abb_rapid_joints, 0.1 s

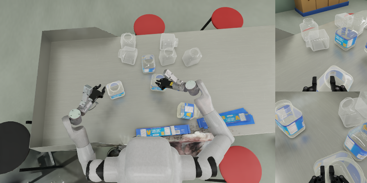R joints 33 41 -36 -91 30 34 41, 511 -102 168, 41 72 -56, 87 -50 -1, 9. L joints 4 20 -24 -119 -2 47 -54, 467 268 226, 81 -46 -38, -50 -87 -1, 27. Camera 80 37 1279, 32 0 -95, -4 -100 -1
T_ROB_R: MoveAbsJ [33.1,41.4,-36.5,-91.1,30.5,34.1,40.6], vmax, fine, tool0;
T_ROB_R: g_MoveTo 9.1;
T_ROB_L: MoveAbsJ [3.6,19.9,-23.6,-119.2,-1.8,46.8,-54.5], vmax, fine, tool0;
T_ROB_L: g_MoveTo 27.0;

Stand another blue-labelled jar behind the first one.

T_ROB_R: MoveAbsJ [45.2,32.8,-44.9,-75.7,25.2,26.7,51.8], vmax, fine, tool0;
T_ROB_R: g_MoveTo 0.0;
T_ROB_L: g_MoveTo 28.2;
